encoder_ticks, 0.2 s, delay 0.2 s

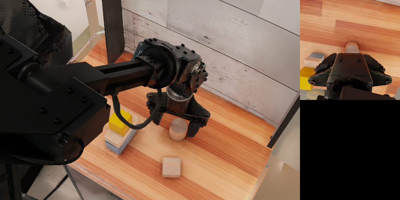R joints -6 17 25 2 49 -17, 303 -42 57, -1 0 -100, 15 -99 0, 52. Camera 29 -154 631, 43 25 -86, 50 -86 0
1982,2246,2329,2068,2609,1856,52

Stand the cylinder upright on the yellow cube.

1977,2248,2327,2069,2605,1850,52
